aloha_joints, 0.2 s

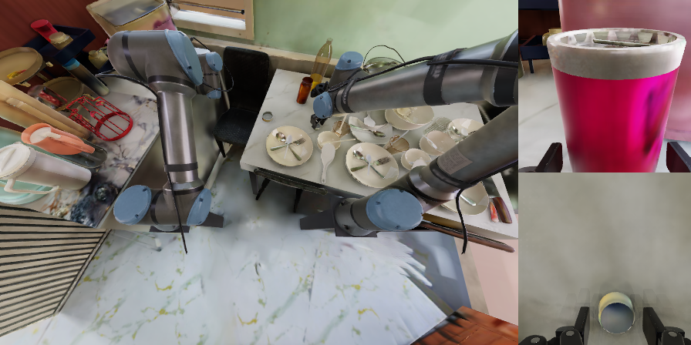R joints -63 -103 -124 -45 91 -3, 467 -292 28, 0 0 -100, 50 -86 0, 49. L joints -89 -146 -80 9 150 -34, 790 501 126, 39 88 -27, 92 -40 2, 87. Camera -70 3 648, 38 2 -92, 2 -100 -1
[-1.551, -2.554, -1.389, 0.151, 2.627, -0.602, 0.99, -1.096, -1.796, -2.160, -0.785, 1.584, -0.052, 0.56]

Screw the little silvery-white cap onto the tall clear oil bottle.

[-1.567, -2.535, -1.409, 0.139, 2.639, -0.622, 1.00, -1.097, -1.805, -2.164, -0.772, 1.584, -0.051, 0.53]
